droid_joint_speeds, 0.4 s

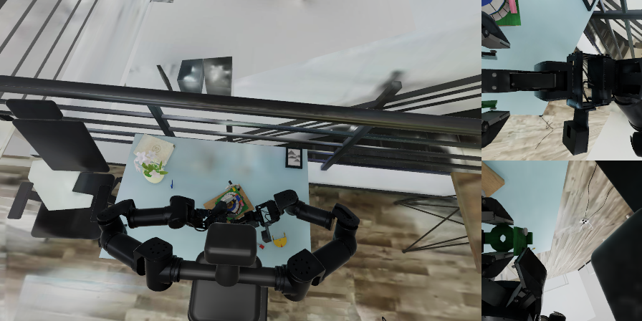R joints -56 -55 96 -112 26 -44 10, 181 -2 260, -38 85 -36, 22 47 86, 36. L joints -40 63 -72 -145 78 37 5, 193 -12 283, 1 -83 -56, -90 -25 36, 80. Camera 72 -22 1427, 37 1 -93, 8 -100 2

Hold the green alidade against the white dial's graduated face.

[0.00, 0.00, 0.00, 0.00, 0.00, 0.00, 0.00, 1.00, 0.00, -0.01, 0.00, 0.01, 0.02, 0.01, 0.02, 0.74]
